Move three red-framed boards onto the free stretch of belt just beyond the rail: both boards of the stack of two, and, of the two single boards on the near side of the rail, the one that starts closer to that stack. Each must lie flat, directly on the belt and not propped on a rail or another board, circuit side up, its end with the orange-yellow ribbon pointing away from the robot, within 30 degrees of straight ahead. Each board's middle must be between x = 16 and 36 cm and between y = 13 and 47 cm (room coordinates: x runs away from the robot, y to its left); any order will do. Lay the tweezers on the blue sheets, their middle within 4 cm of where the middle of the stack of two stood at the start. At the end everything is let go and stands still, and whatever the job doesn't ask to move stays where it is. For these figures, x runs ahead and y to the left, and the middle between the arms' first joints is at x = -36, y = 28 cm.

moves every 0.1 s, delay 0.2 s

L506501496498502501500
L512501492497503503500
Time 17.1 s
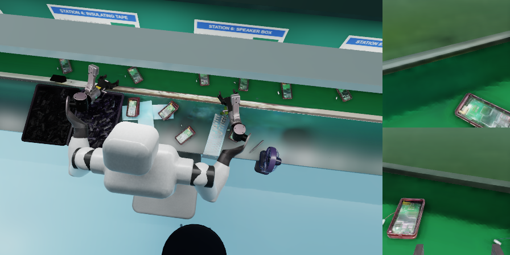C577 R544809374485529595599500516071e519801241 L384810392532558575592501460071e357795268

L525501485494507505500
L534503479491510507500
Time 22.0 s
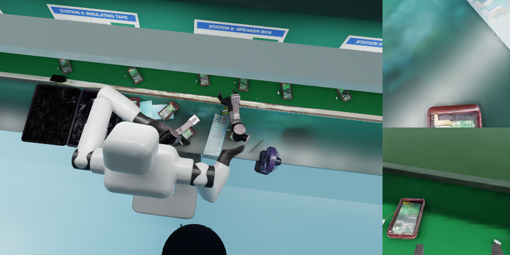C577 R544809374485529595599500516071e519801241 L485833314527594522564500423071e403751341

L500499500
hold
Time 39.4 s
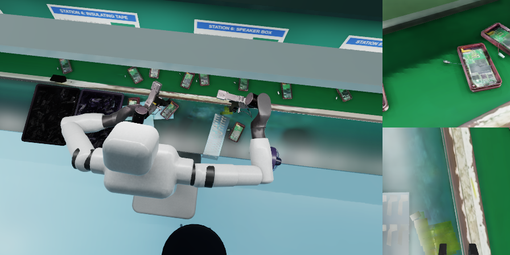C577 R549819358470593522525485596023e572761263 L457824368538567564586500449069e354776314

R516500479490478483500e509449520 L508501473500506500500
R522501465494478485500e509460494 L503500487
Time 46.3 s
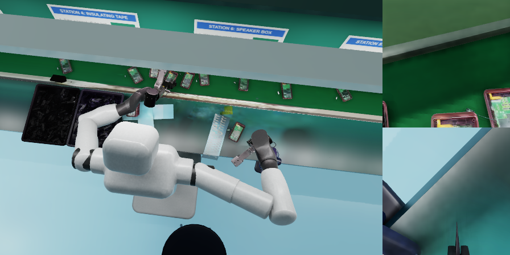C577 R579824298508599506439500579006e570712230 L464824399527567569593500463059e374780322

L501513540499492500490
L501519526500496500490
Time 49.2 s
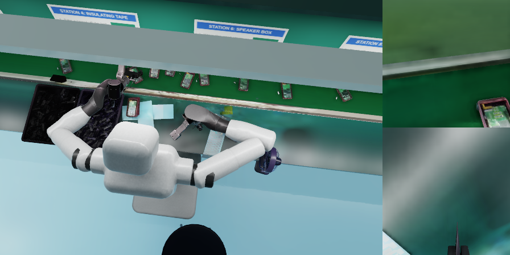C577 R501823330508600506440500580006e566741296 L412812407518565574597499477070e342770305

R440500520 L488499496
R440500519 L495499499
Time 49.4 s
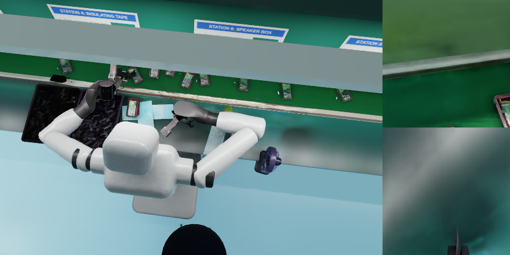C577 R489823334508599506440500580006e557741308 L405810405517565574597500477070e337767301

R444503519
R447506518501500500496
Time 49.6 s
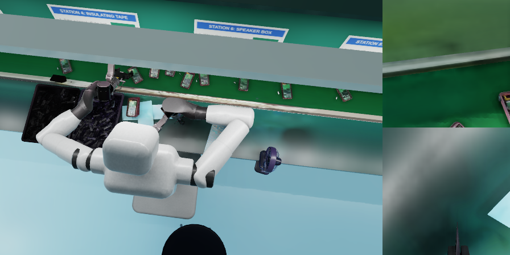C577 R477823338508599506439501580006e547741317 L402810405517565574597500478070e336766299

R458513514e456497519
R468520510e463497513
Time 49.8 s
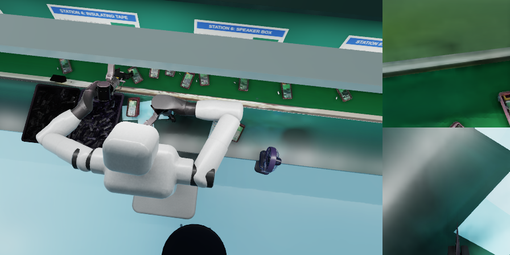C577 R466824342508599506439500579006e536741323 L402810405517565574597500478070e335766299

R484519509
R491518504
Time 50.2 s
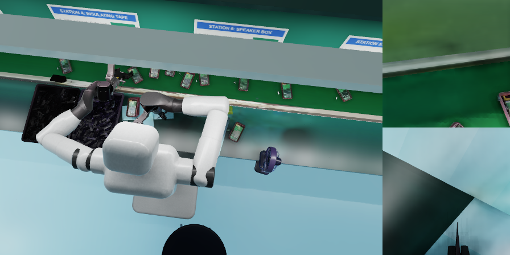C577 R454830346508599507440500580006e524742327 L402810405517565574597500478070e335766299

R499504500e494487503
R502500504
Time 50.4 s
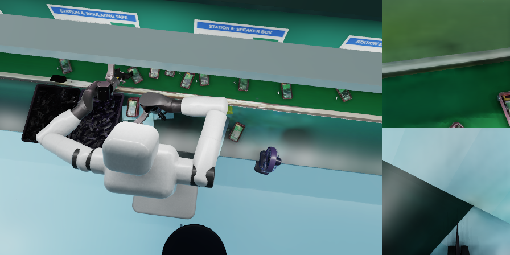C577 R453833345508600506440500580006e522743328 L402810405517565574597500478070e335766299

R501501502
hold
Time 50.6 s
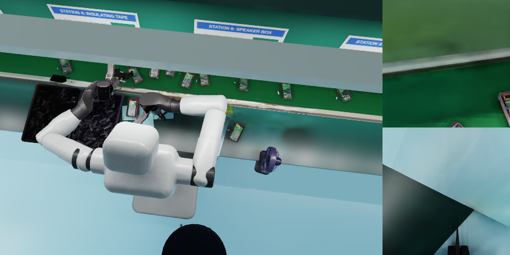C577 R453833345508599506440500580006e521740328 L402810405517565574597500478070e335766299

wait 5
R500500500500500500540
R500499500500500500540
R500498500500500500540
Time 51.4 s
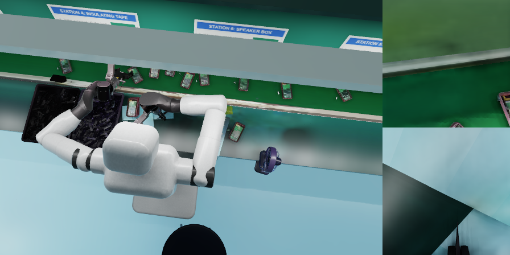C577 R454833346508599506439500580009e521740328 L402810405517565574597500478070e335766299

R499497500500500500539e496486502
R500487500500500500527e498478502
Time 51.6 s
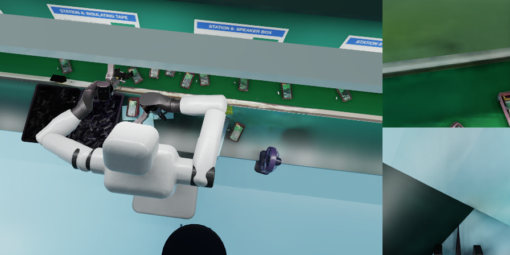C577 R454833346509599506439500580037e521740328 L402810405517565574597500478070e335766299

R503477502501500499514
R509469499
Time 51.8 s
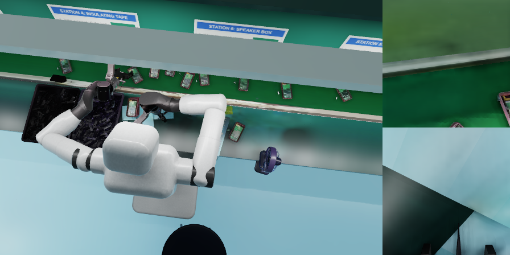C577 R453832345508600506440500580062e521737329 L402810405517565574597500478070e335766299

R515464496
R515470497e515468494
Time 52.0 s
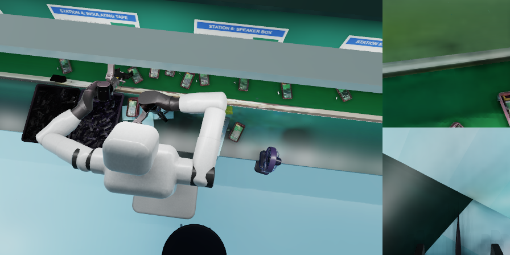C577 R454827345509599506439500579069e521733329 L402810405517565574597500478070e335766299

R512480498e510470495
R508490501
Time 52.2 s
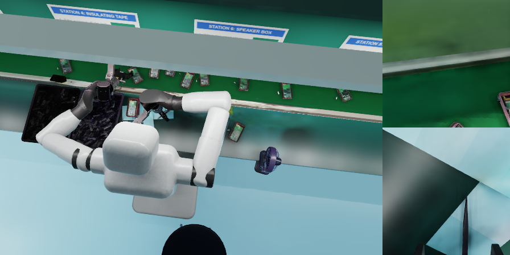C577 R457821344509599506440501580070e525728328 L402810405517565574597500478070e335766299

R504496501
hold
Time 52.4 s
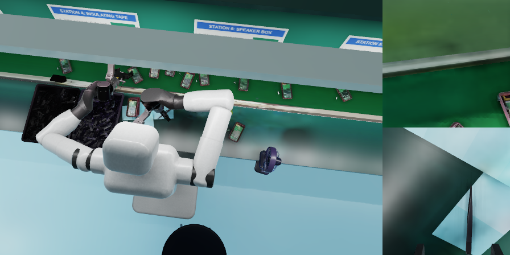C577 R459817344509599506440500580070e526723327 L402810405517565574597500478070e335766299

hold
hold
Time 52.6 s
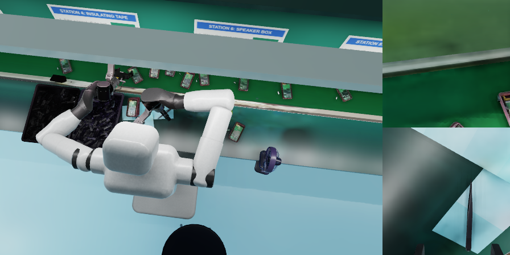C577 R459817344509599507440500580070e526722327 L402810405517565574597500478070e335766299

hold
hold
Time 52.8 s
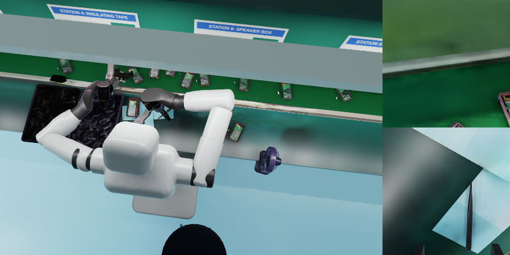C577 R459817344509599507440500580070e526722327 L402810405517565574597500478070e335766299

hold
hold
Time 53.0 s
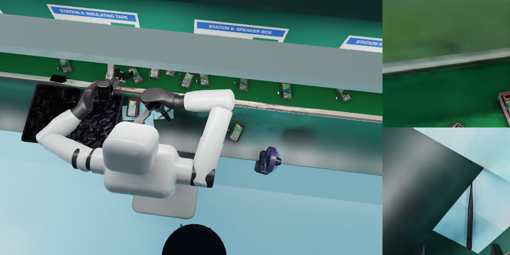C577 R460817344509599507440500580070e526722327 L402810405517565574597500478070e335766299

hold
hold
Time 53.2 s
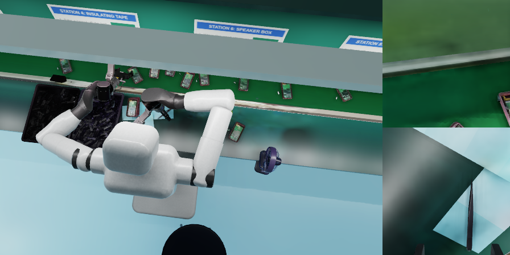C577 R460817344509599507440500580070e526722327 L402810405517565574597500478070e335766299

hold
hold
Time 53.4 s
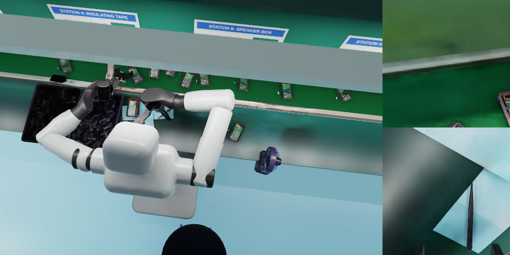C577 R460817344509599506440500580070e526722327 L402810405517565574597500478070e335766299

hold
hold
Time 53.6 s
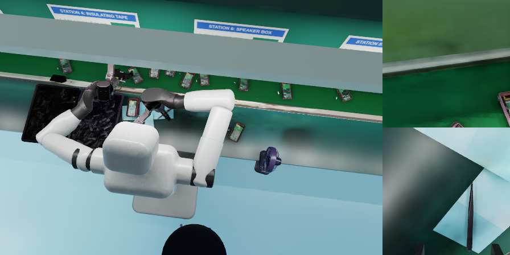C577 R460817344509599506440500580070e526722327 L402810405517565574597500478070e335766299

done
